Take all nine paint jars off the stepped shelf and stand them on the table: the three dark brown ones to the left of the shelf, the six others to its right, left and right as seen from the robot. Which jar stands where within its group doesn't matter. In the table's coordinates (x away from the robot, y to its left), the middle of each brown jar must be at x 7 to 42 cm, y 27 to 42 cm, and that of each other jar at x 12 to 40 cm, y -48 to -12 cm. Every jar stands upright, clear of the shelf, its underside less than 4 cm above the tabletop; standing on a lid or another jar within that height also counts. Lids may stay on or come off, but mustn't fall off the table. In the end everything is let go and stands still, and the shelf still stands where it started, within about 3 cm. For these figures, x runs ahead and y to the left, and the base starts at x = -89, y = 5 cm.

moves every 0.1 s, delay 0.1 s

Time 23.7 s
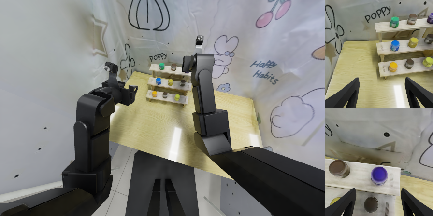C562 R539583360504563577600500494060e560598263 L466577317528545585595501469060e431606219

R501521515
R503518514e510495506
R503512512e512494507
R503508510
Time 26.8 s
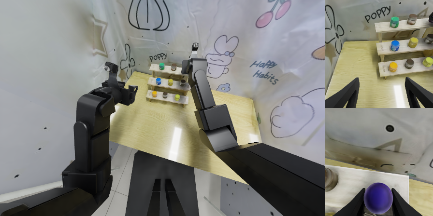C562 R540591366504567574600501494034e568595266 L466577317528545585595501469060e431606219

R541473483503501500500
R558483480503504500500
R566493477502507500500e542503474
R567506474500511500500 L505499504
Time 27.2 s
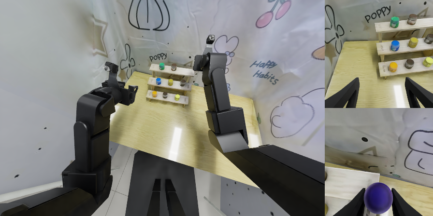C562 R558584359506564576600500492034e578595261 L466577317528545585595501469060e431606220

R567509476501513500500 L509500508
R560519477501514501500 L520499517
R559528477500516501500 L527501524
R550543479498516501500 L538503533497500498500
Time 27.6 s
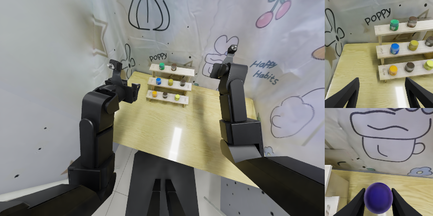C562 R581590350520563575596501474034e587598250 L472576322527544586595502469060e437607227

R544551483498515500500 L542505538494498499500
R535563486497513500500 L552504544492498500500
R529570486496512501500 L556505547490497501500
R516572488496508503500 L559505548489498500500e537482563
